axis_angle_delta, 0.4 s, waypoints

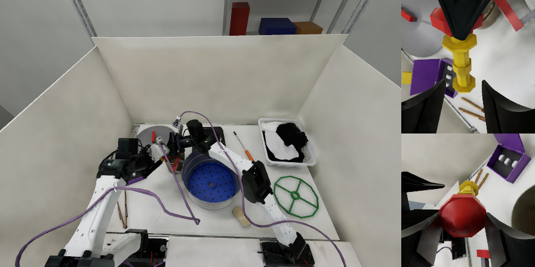R 357 234 225, -8 97 -22, 56 -14 -82, 56. L 292 291 232, 61 -23 -76, -69 -63 -35, 47. Camera -75 35 873, 65 4 -76, 3 -100 -2

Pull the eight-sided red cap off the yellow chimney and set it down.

right position: 0.0 0.0 0.0; rotation: -0.69 0.72 0.00 0.2; gripper: 1.5
left position: 3.9 -1.3 -3.7; rotation: -0.69 -0.73 -0.03 4.3; gripper: 4.8
